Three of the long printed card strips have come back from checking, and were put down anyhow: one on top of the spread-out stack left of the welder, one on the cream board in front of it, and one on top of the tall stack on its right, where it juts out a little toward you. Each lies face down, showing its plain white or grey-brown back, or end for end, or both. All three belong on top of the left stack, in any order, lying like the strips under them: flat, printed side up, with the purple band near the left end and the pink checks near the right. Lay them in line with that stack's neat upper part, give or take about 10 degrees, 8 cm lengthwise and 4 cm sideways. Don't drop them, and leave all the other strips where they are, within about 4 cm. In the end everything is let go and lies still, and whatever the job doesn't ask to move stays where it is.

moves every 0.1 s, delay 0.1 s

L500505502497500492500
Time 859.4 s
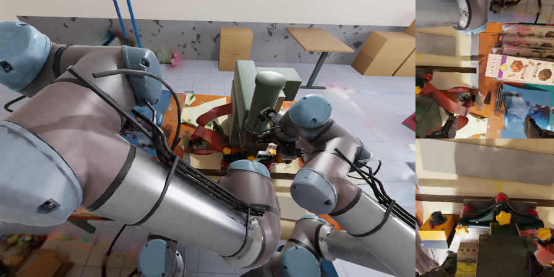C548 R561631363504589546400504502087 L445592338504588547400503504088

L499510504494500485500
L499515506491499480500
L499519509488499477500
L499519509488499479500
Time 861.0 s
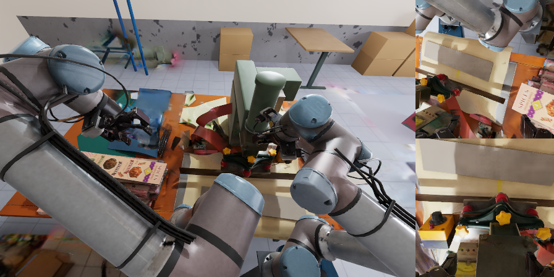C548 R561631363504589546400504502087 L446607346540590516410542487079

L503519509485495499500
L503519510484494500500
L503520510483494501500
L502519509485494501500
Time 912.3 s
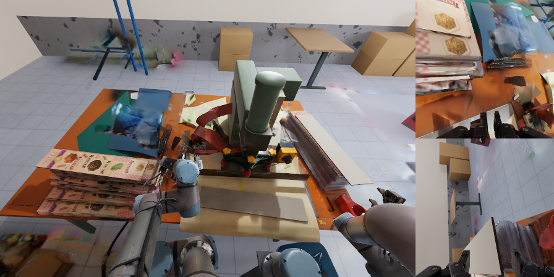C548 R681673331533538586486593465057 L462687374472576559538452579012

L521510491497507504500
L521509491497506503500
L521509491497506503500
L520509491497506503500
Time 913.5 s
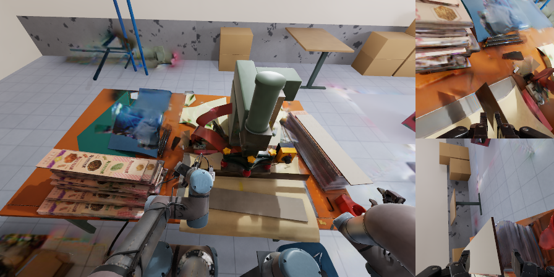C548 R681673331533538586486593465057 L477694367476578558553460575012

L520511490498505501495
L520511490499504500495
L520511491499503499495
L520511491499503499490
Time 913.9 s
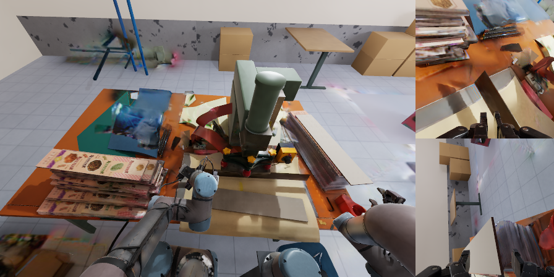C548 R681673331533538586486593465057 L482697365478578558557462573010

L521511491499502498500
L521511491499502498500
L521511491500502498500
L521511491500503498504
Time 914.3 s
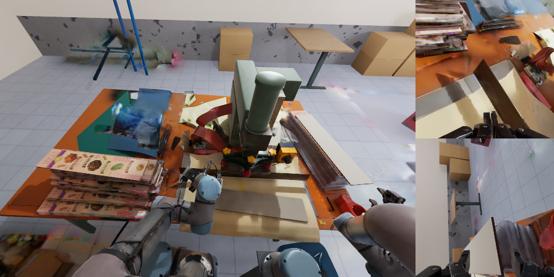C548 R681673331533538586486593465057 L487699363480579558558462572003

L516509493500502499505
L516509494500501497500
L516509494500499496500
L518510494500498494500
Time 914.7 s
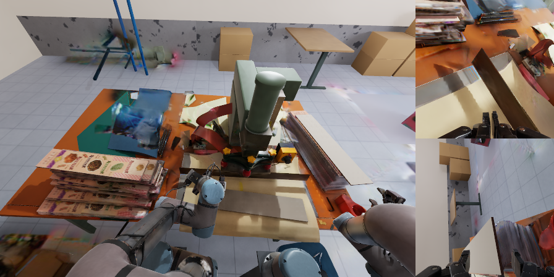C548 R681673331533538586486593465057 L492702361482579558558461571006

L520511494500498493500
L521512494500498493500
L521512494500497492500
L522512494500497492500
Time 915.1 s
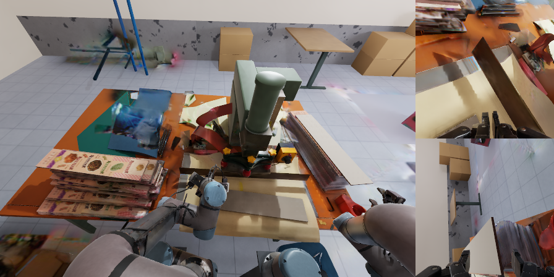C548 R681673331533538586486593465057 L496704360486580558555458572007

L522512494500497492500
L517509495500498494500
L517510496500497493500
L517510496500496492500
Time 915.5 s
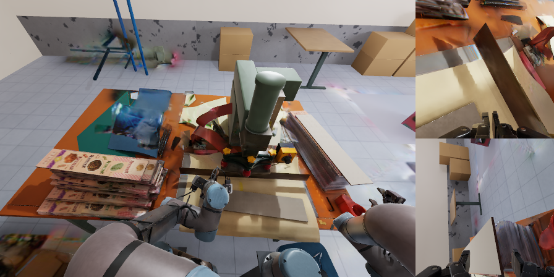C548 R681673331533538586486593465057 L501707359489581558551454573007

L519511497499495490500
L521512497499494489500
L521512497499494489500
L520511497499493488495
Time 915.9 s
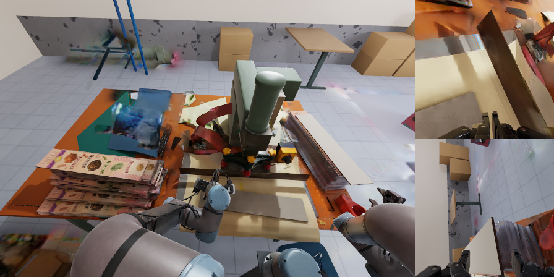C548 R681673331533538586486593465057 L505710358493582557544451575007

L519510498500493489495
L518509498499493489495
L517509498499493490494
L515508499499494491500
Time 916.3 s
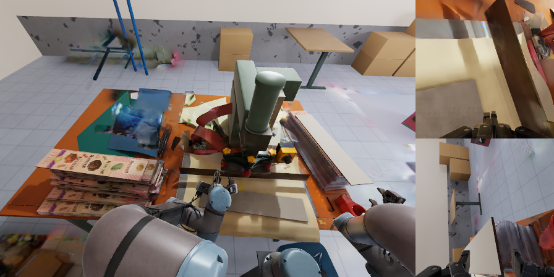C548 R681673331533538586486593465057 L510712357497582557535448577003

L514507499499494491500
L511505500500496493500
L510505500500496494500
L509504500500496494500
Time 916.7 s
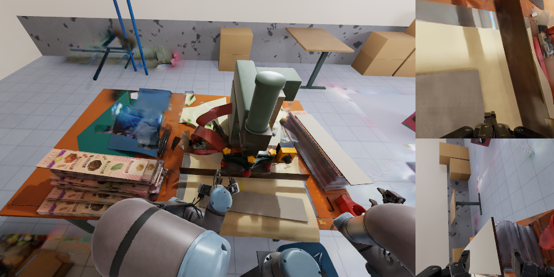C548 R681673331533538586486593465057 L513714357501583556527446579001

L509504499499496494500
L509504499499496494500
L508504499499497495500
L508504500499497495500
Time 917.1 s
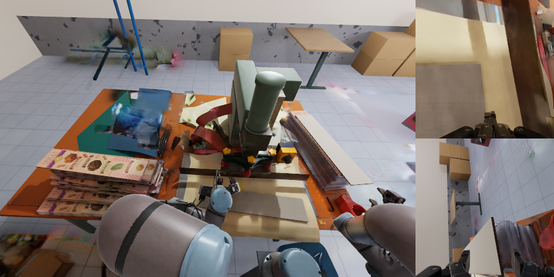C548 R681673331533538586486593465057 L515715357502583556523445580001

L507503500500497496500
L506503500500497496500
L506502500500498497500
L505502500500498497500
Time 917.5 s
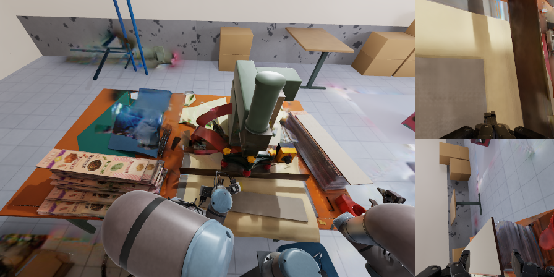C548 R681673331533538586486593465057 L517716356504583556519444581001

L505502500499498497500
L505502500499498497500
L505502500499498497500
L504502500500498497500
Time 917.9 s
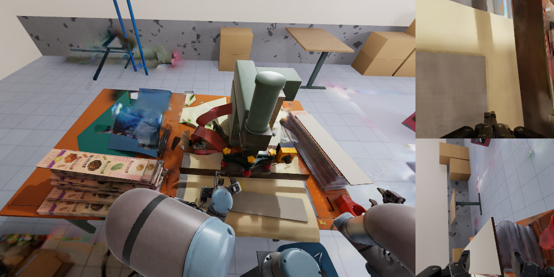C548 R681673331533538586486593465057 L518717356505583556516444582001

L504502500500498497500
L504501500500499497500
L504501500
L504502500499499498500
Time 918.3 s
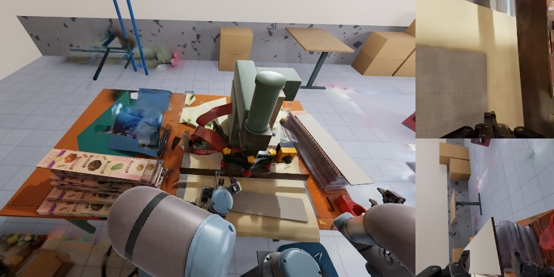C548 R681673331533538586486593465057 L519717356506583556513444582001

L503502500
L503502500499498498500
L503501500
L502501500
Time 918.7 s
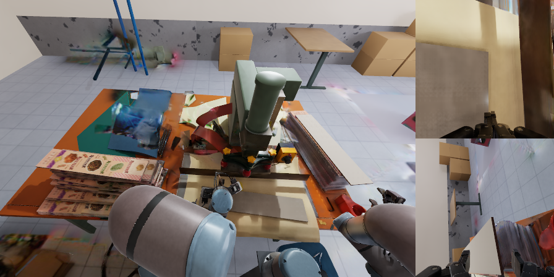C548 R681673331533538586486593465057 L519718356507583555512444582001

hold
hold
hold
hold
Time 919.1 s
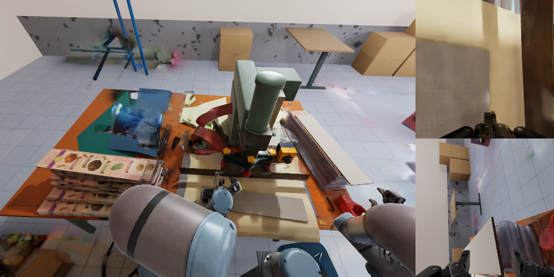C548 R681673331533538586486593465057 L519718356507583555511444582001

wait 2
L501503505502500500500
L502507510504501500500
L503510515505501499500
L503511517506501499500
L502512517506500499500
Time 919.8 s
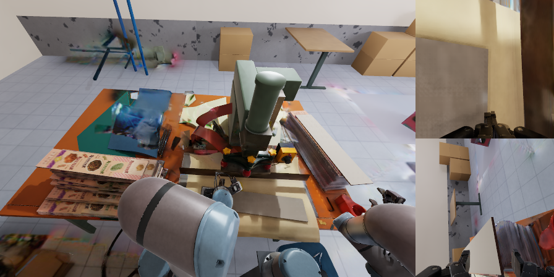C548 R681673331533538586486593465057 L520719358508582557511443581001

L502511517506500499500
L502510515506500499500
L502509514505500499500
L501509513505500500500
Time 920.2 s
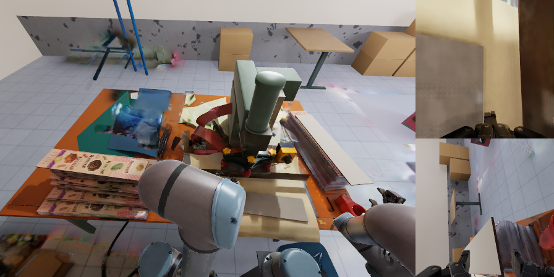C548 R681673331533538586486593465057 L521722362508579561511439578001

L501508512504500500500
L501507511504500500500
L501506509
L500505508
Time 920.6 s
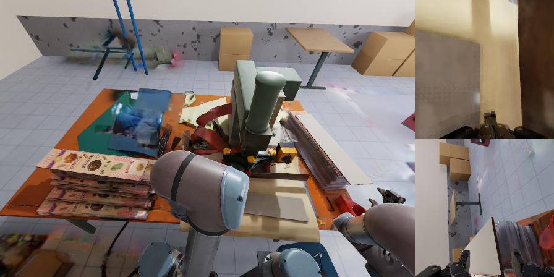C548 R681673331533538586486593465057 L521724365509577563511436576001

L500505507
L500504506502500500500
L500504506
L500504505
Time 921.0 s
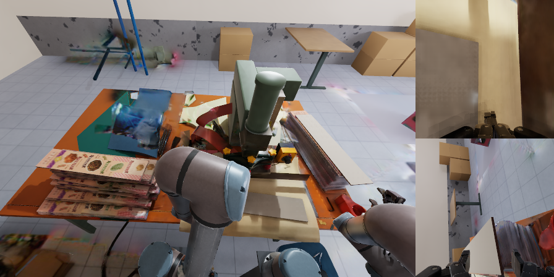C548 R681673331533538586486593465057 L521726366509576564510435575001

L500503505502500500500
L500503504
L500503503
L499504502
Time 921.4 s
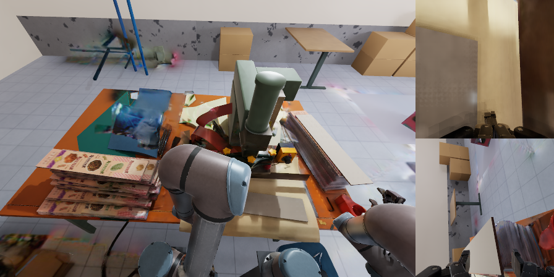C548 R681673331533538586486593465057 L522726368509575565511434574001

L499504502
L499504501
L499503501
L499503501
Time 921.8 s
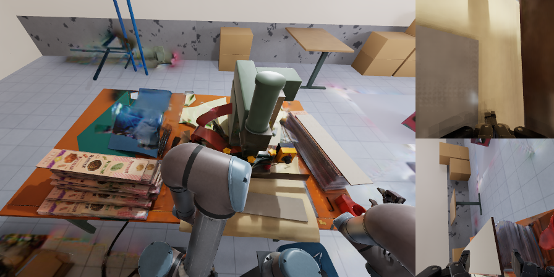C548 R681673331533538586486593465057 L522728368509575566511434574001

L499503501
L499503501
L499504500
L499505500
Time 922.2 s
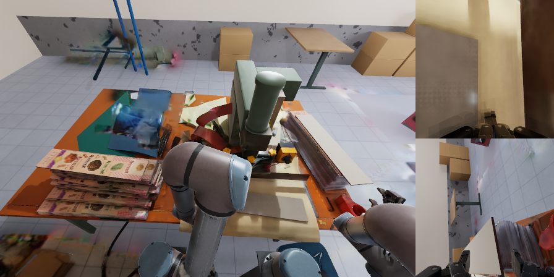C548 R681673331533538586486593465057 L522728368509574566510433574000

L499506499
L500500500500500500500
hold
L500495500
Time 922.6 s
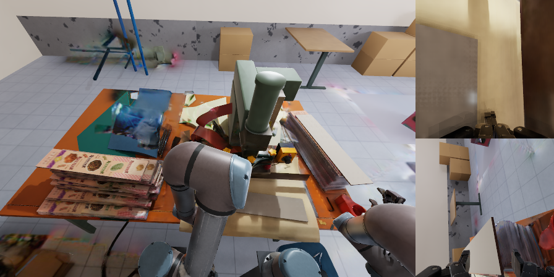C548 R681673331533538586486593465057 L522728368509574567510433573000

L500490500
L499490496498500500500
L498490492496499501500
L496494486490499502500
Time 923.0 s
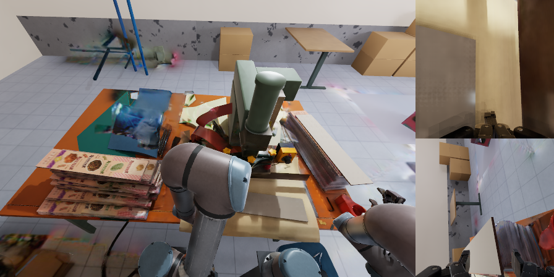C548 R681673331533538586486593465057 L522727368509575566510433574001

L495497481484498503500
L495498480483498503500
L495499479485497502500
L494498478489497501500
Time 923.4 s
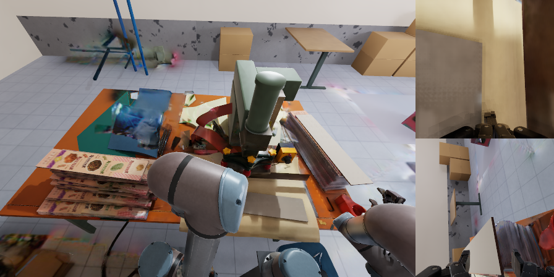C548 R681673331533538586486593465057 L521726364507581558511442581001

L493499477492496501500
L493499476495496500500
L492499475496495501500
L492499475496495501500
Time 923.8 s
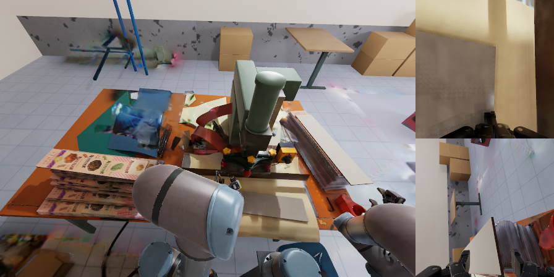C548 R681673331533538586486593465057 L520726359505586551508449585001

L492499476496495501500
L492499476496495500500
L493500481497496500500
L493500481498496500500
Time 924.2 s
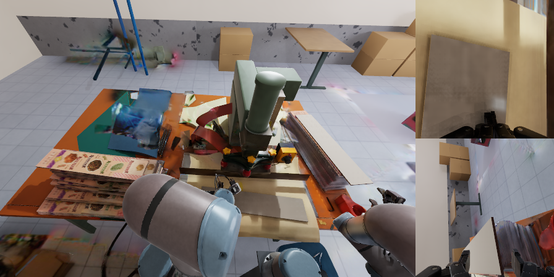C548 R681673331533538586486593465057 L518726353503588548505452587001

L493500480498496500500
L493499479499496500500
L492499477499495500500
L492499476499495500500
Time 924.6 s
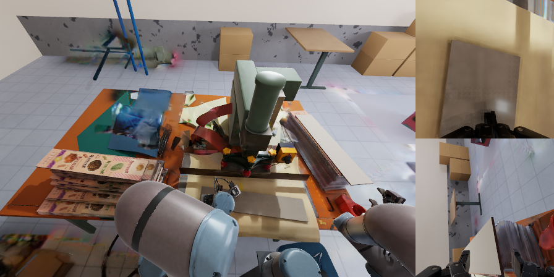C548 R681673331533538586486593465057 L517726349501588547502453588001

L492499476499495501500
L492500478499496501500
L494500480499497501500
L495500482
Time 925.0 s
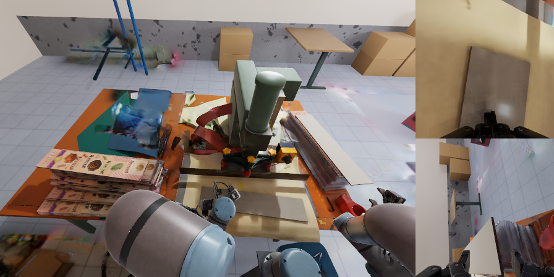C548 R681673331533538586486593465057 L516726343499589546499454589001

L497499485
L498498486
L499492491
L499486495
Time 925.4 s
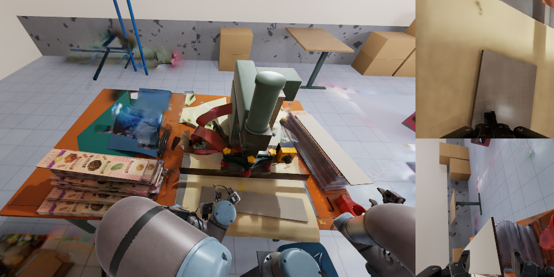C548 R681673331533538586486593465057 L515726339498589545498455589001

L500485498
L503486496
L507489494
L511492490500499500514
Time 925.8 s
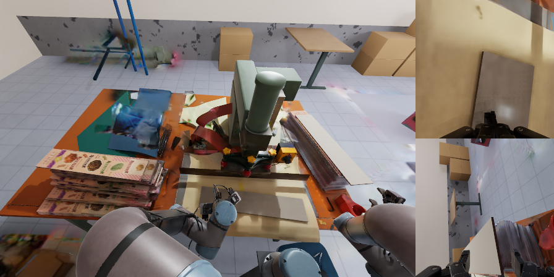C548 R681673331533538586486593465057 L515723338498589545498455589001

L514495487500499500510
L515496485500499500510
L516497484500500500510
L517497484
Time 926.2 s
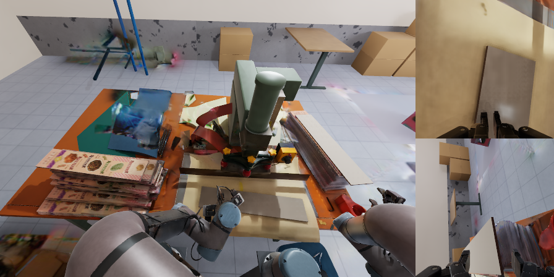C548 R681673331533538586486593465057 L518721335498589545497455589011

L517497483
L518497483
L518498483
L514499487
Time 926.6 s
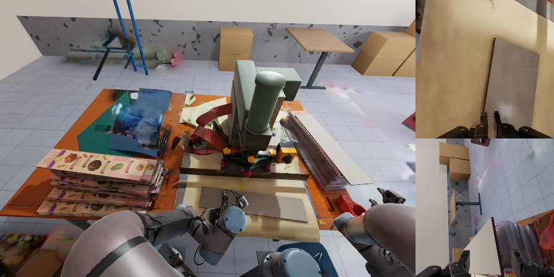C548 R681673331533538586486593465057 L523721331498589545497455589011

L513499487501500500506
L513499486501500500506
L514498485501500500506
L515498483501500500506
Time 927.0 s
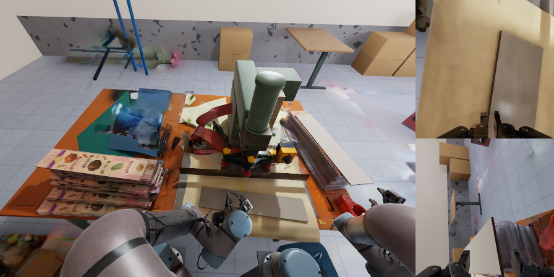C548 R681673331533538586486593465057 L526721328498589545497455589013

L516498483
L516498482
L513499485
L511499484503499500515
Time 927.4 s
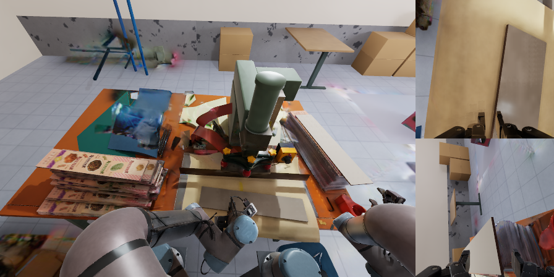C548 R681673331533538586486593465057 L530720324498589546497454589017

L509498483505499500515
L508498482507499500515
L507498482507499500515
L506497482507500500505
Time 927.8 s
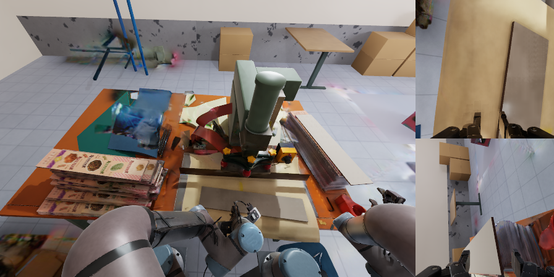C548 R681673331533538586486593465057 L533720320498588548497452587029

L505498487506500500500
L503498488506500500522
L502498488506500500522
L501498488507499500522
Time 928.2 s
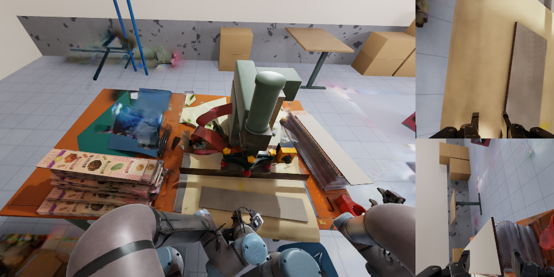C548 R681673331533538586486593465057 L534719316498585553497447585032

L500498488507499500522
L500499489506499500510
L499499490506500500500
L499499491505500500500
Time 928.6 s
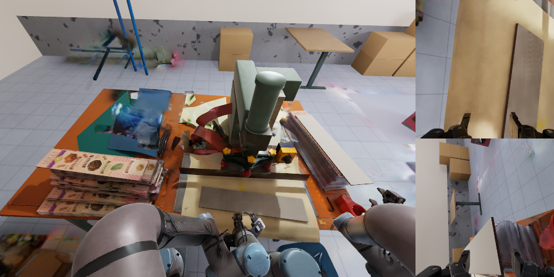C548 R681673331533538586486593465057 L535719313497582557496443582054

L499499492505500500500
L499499492505500500500
L499499493504500500500
L500499494504500500500
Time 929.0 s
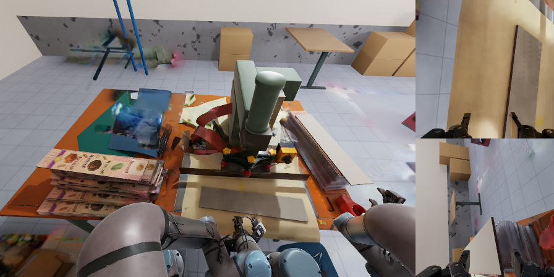C548 R681673331533538586486593465057 L535719311497580561497439579053

L500499494503500500500
L500499495503499500500
L500499496
L499499496503499500500
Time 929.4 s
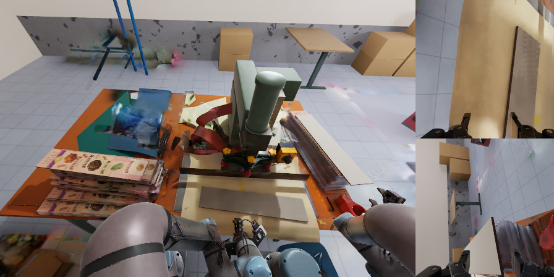C548 R681673331533538586486593465057 L535719310497578563496437578053

L499499496
L499499497
L500499497502500500500
L500499497
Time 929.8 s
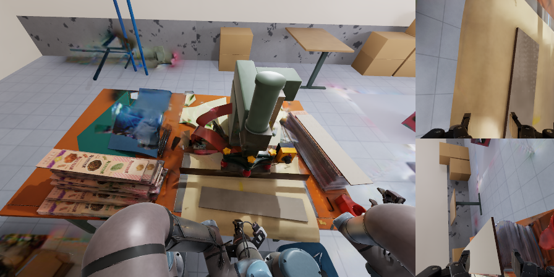C548 R681673331533538586486593465057 L535718309497577564496436577053

L500499497502500500500
L500499496503500500500
L500499496
L500500496
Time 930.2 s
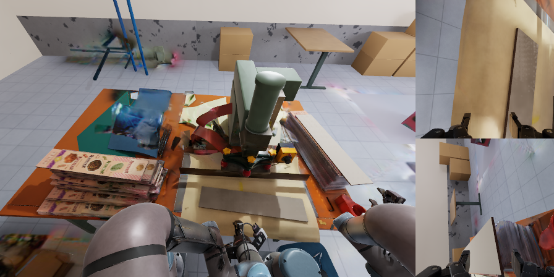C548 R681673331533538586486593465057 L535718308497576565496435576053

L500500497
L499500499
hold
hold
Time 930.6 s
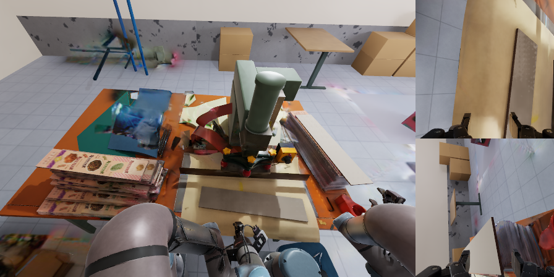C548 R681673331533538586486593465057 L535718307497575566496434575053

hold
L498500506501501500490
L496500511500501500490
L495501517500502500490
L494501520
